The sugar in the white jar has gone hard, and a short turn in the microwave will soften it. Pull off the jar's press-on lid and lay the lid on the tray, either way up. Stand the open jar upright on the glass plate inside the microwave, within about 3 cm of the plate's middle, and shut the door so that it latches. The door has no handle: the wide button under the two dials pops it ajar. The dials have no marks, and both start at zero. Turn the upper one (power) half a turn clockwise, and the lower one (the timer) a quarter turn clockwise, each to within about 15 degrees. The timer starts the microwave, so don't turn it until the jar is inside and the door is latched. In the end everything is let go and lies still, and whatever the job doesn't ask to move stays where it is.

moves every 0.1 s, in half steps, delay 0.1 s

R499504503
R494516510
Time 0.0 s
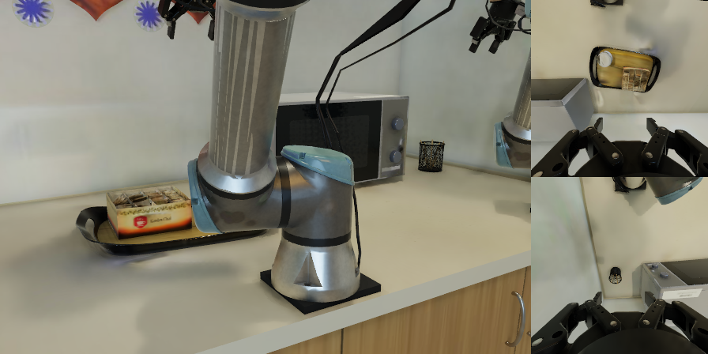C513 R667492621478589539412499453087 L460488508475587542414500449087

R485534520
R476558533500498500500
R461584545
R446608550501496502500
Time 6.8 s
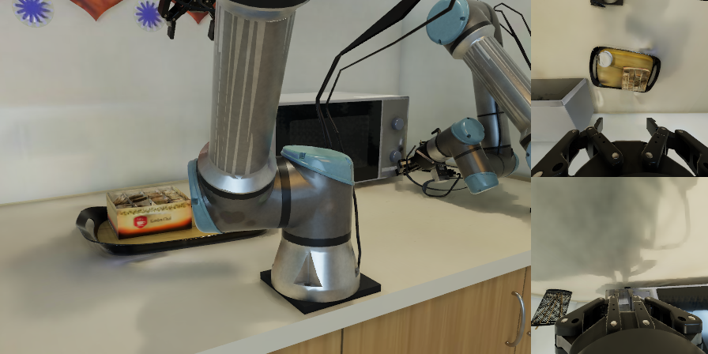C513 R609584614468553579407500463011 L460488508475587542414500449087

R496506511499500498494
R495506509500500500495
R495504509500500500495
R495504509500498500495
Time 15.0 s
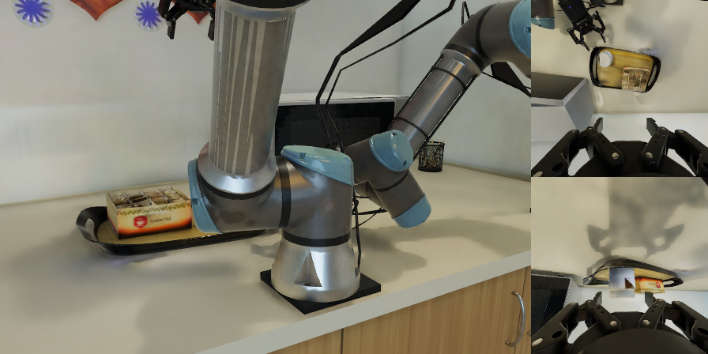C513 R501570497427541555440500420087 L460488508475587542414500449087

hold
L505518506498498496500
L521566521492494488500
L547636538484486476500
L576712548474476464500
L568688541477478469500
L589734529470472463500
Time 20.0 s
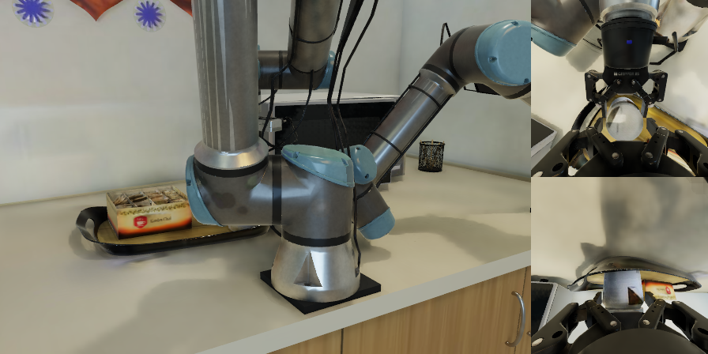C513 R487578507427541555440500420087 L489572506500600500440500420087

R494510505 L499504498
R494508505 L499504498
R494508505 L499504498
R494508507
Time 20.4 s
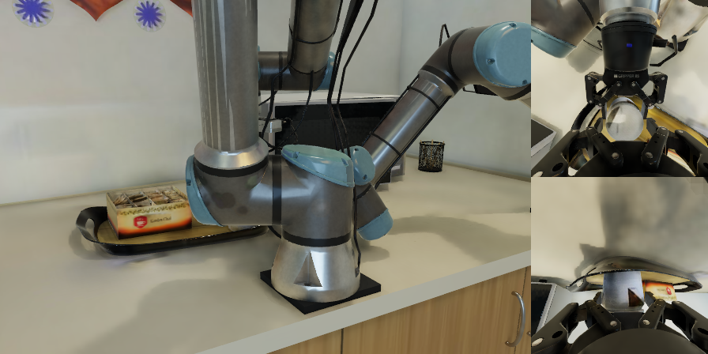C513 R486579508427541555440500420087 L489572506500600500440500420087

R494510507 L500504500
R494510507
R494510505 L500504500
R494508505
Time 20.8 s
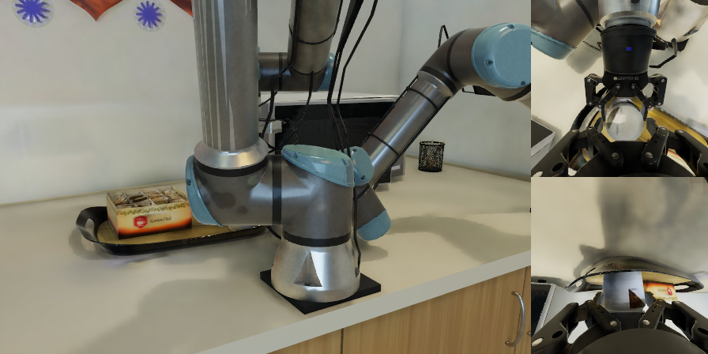C513 R485579508427541555440500420087 L489573506500600500440500420087

R495508504500500500460 L500502500500500500460
R497506504500500500460 L500502500500500500460
R497506504500500500460 L500500500500500500460
R498506501
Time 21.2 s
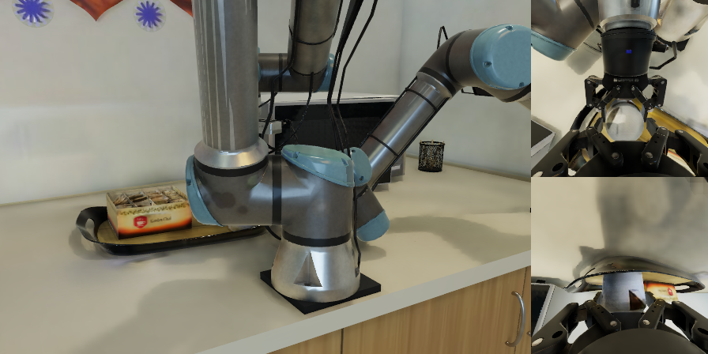C513 R485580509427541555440500420084 L489573506500600500440500420083

R498506501499500498460 L500500500500500500460
R498506501499500498460 L499496498500500500460
R500506500499500498460 L499496498500500500460
R500506500 L499496498500500500460
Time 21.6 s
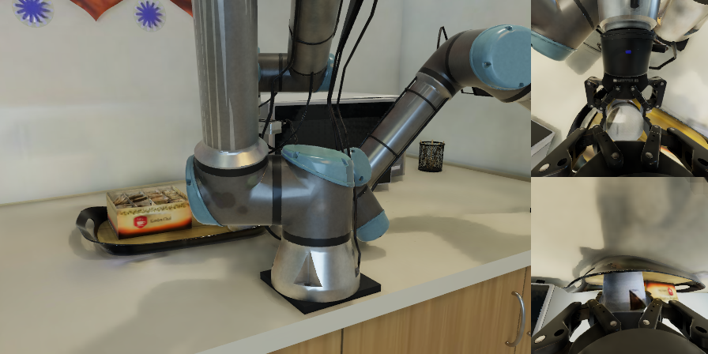C513 R485580509427541555440499420081 L489573506500600500440500420073

R500506500 L501496497
R501506502 L502496499
R501506502
R501506502
R501506502
R501506502
R501506502
R501506502
R501506502
R501506502
R501506502
R501506502
R501506502 L500494500
R501506502 L500490500
R501506502 L500486500
R501506502 L500482500
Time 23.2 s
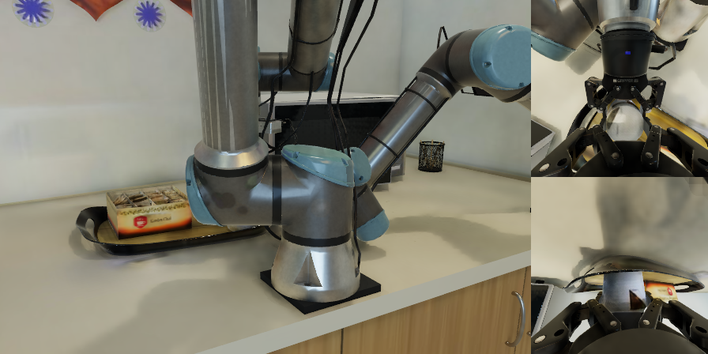C513 R485580508427541554440499420081 L489572506500600500440500420073

R501506502 L500466500
R501506502 L500450500
R501506502 L502454499
R501506502 L502464499
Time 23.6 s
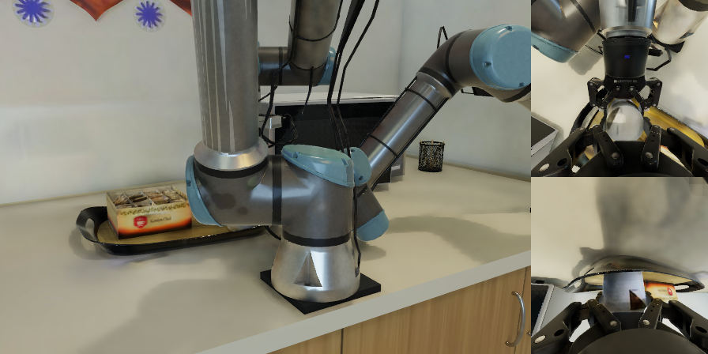C513 R484580509427541554440499420081 L489568506500600500440500420073

R501506502 L501476502
R501506502 L501486502
R501506502 L501492502
R501506502 L501496502
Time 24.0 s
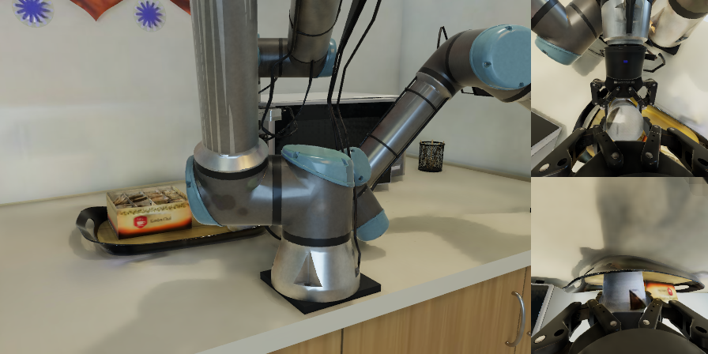C513 R484580509427541554440499420081 L489566506500600500440500420073

R501506502
R501506502
R501506502
R501506502
R501506502 L494502510
R501506502 L488502521
R501506502 L481502531
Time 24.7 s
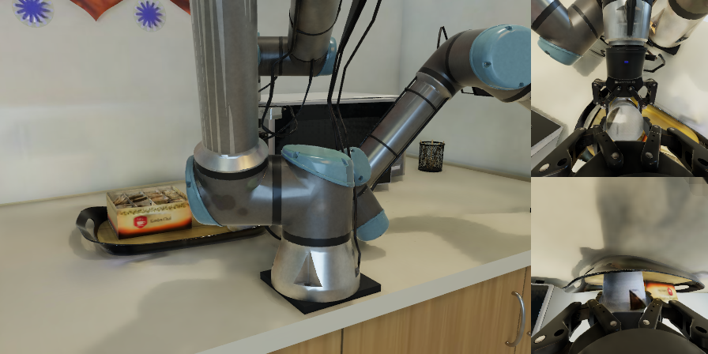C513 R484580509427541554440499420081 L489565507500600500440500420073

R501506502 L478500537
R501506502 L475500541
R501506502 L475500541
R501506502 L473500541
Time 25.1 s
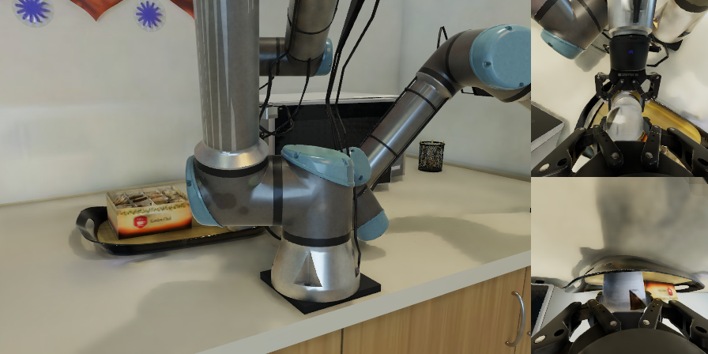C513 R484580509427541554440499420081 L486565511500600500440500420073

R501506502 L480500532
R501506502 L480500532
R501506502 L479502534
R501506502 L478502537
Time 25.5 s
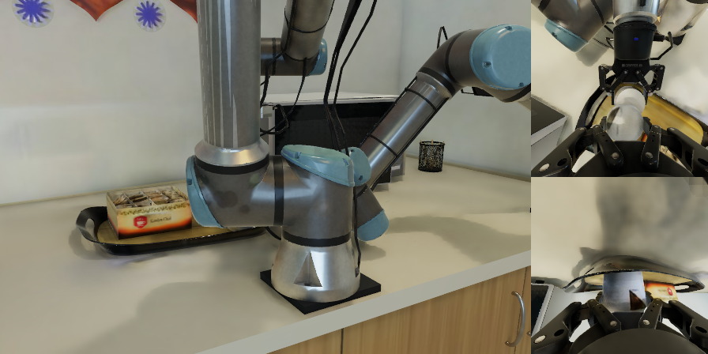C513 R484580509427541554440499420081 L484565515500600500440500420073

R501506502 L475502541
R501506502 L473502541
R501506502 L474500543
R501506502 L474500543
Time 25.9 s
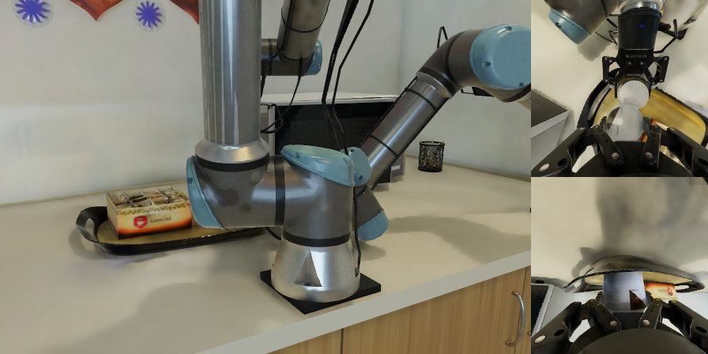C513 R484580509427541554440499420081 L481565520500600500440500420073

R501506502 L476510538
R501506502 L479520534
R501506502 L480528532
R501506502 L481534529
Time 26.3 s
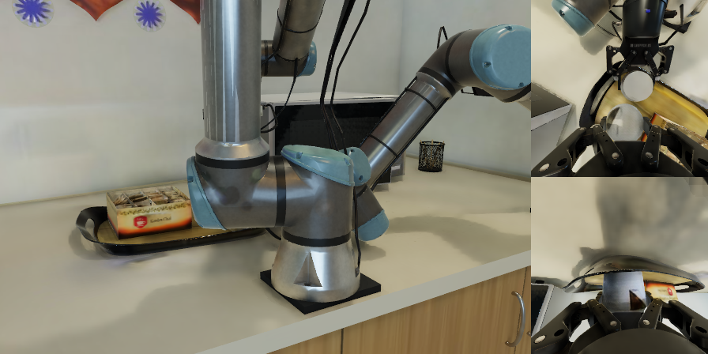C513 R484580509427541554440499420081 L478566524500600500440500420073

R501506502 L482538528
R501506502 L486530522
R501506502 L491532513
R501506502 L494536507
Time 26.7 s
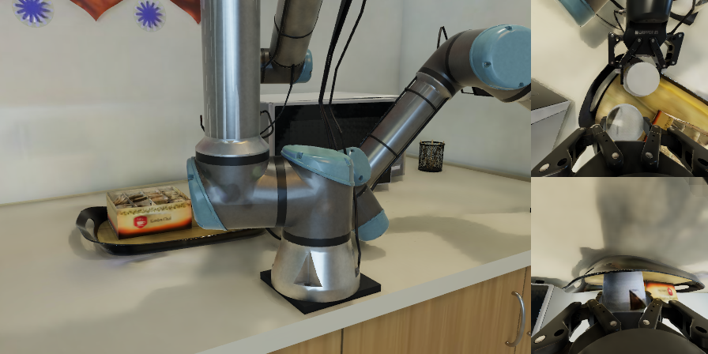C513 R484580509427541554440499420081 L476571528500600500440500420073

R501506502 L497542504
R501506502 L497548499
R501506502 L499550498
R501506502 L499550498
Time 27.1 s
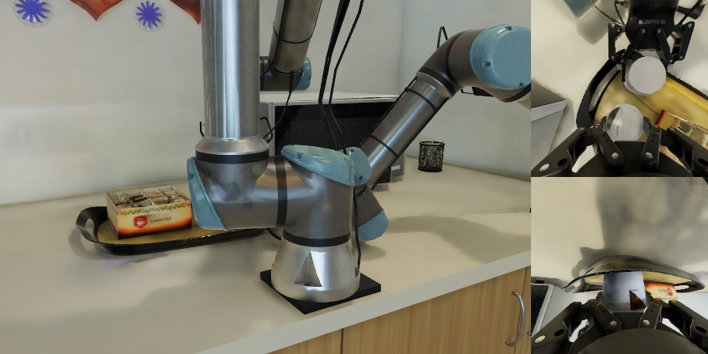C513 R484580509427541554440499420081 L476575529500600501440500420073

R501506502 L498548496
R501506502 L498542496
R501506502 L498538496
R501506502 L498536496
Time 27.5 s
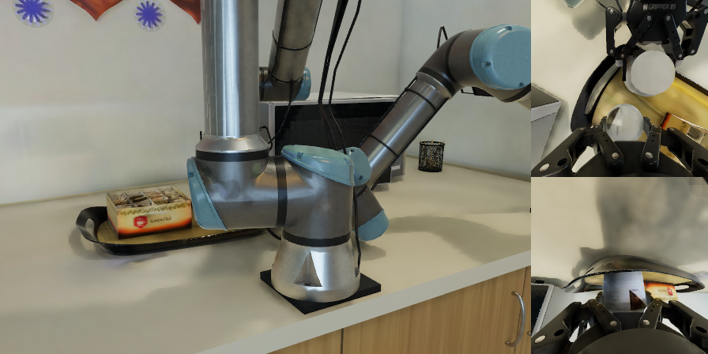C513 R484580509427541554440499420081 L476580529500600501440500420073

R501506502 L499534498
R501506502 L499532498
R501506502 L499528498
R501506502 L499526498
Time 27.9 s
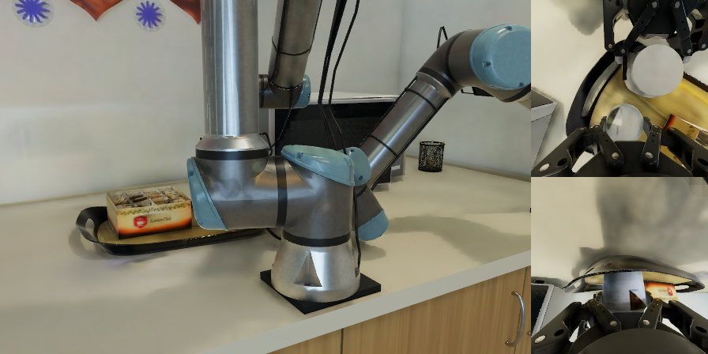C513 R484580509427541554440499420081 L476584529500600501440500420073

R501506502 L498524496
R501506502 L500522496
R501506502 L500520496
R501506502 L500520496
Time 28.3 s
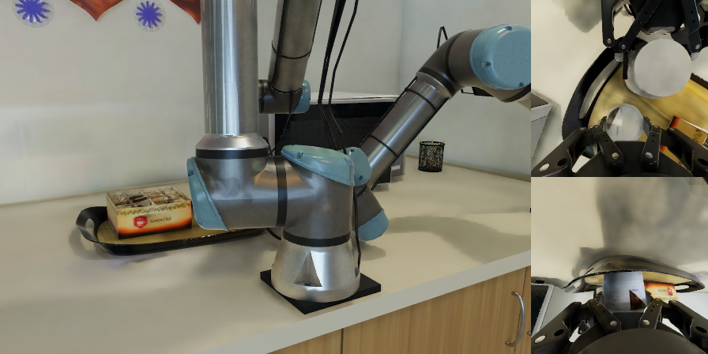C513 R484580509427541554440499420081 L476587529500600501440500420073

R501506502 L499518498
R501506502 L499516498
R501506502 L499514498
R501506502 L499512498
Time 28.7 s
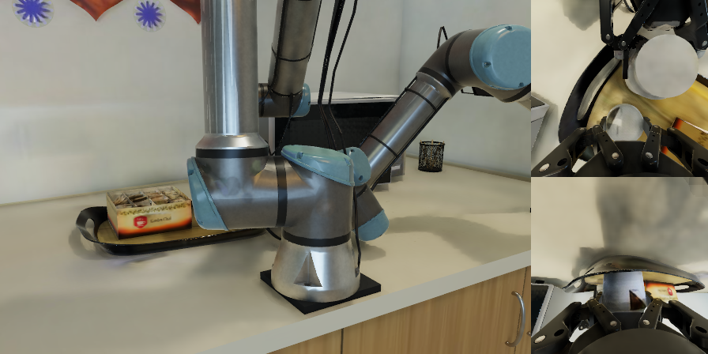C513 R484580509427541554440499420081 L476588529500600501440500420073

R501506502 L498510496
R501506502 L498510496
R501506502 L500510496
R501506502 L500510496
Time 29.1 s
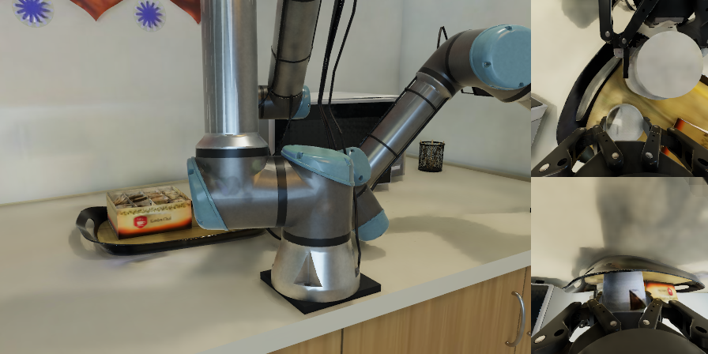C513 R484580509427541554440499420081 L476589529500600501440500420073

R501506502 L500510496
R501506502 L499508498
R501506502 L499510498
R501506502 L499510498
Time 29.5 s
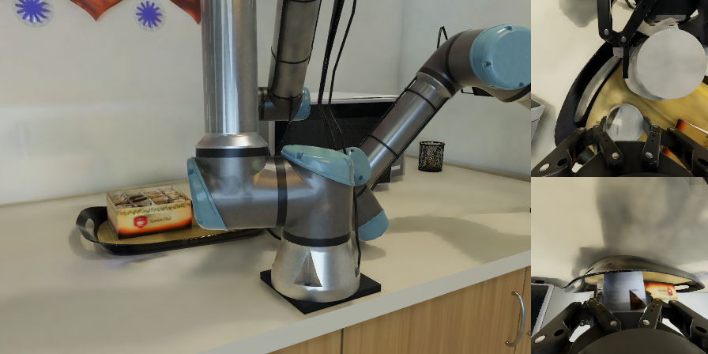C513 R484580509427541554440499420081 L476590529500600500440500420073

R501506502 L499510498
R501506502 L499510498
R501506502 L500510496
R501506502 L500510496
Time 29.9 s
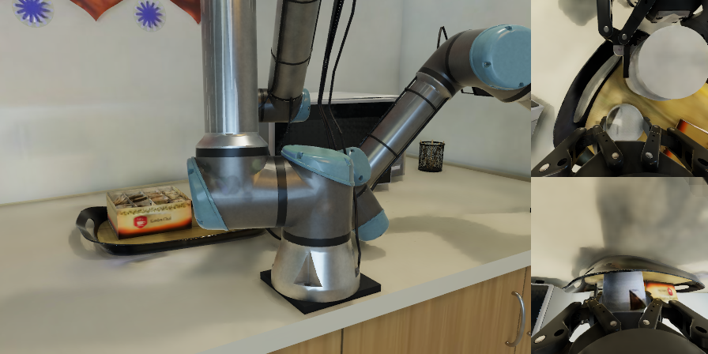C513 R484580509427541554440499420081 L476591529500600501440500420073

R501506502 L500508496
R501506502 L499506498
R501506502 L499504498
R501506502
